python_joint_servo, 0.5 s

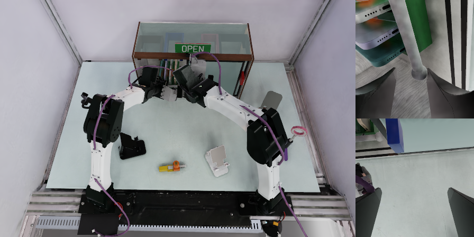R joints 40 114 97 -34 34 35, 430 -39 161, 76 -8 -64, -11 -99 0, 86. L joints -19 125 86 -5 1 92, 555 148 63, 68 -25 -69, -64 26 -72, 39. Camera -169 6 955, 51 2 -86, 2 -100 -2
right.servo_j([0.701, 1.990, 1.701, -0.601, 0.590, 0.612])
right.gripper.move(0.086)
left.servo_j([-0.339, 2.185, 1.497, -0.083, 0.017, 1.607])
left.gripper.move(0.039)

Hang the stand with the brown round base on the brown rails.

right.servo_j([0.405, 1.566, 1.120, -0.291, 0.466, 0.442])
left.servo_j([-0.388, 1.893, 1.285, -0.072, -0.068, 1.329])
left.gripper.move(0.034)
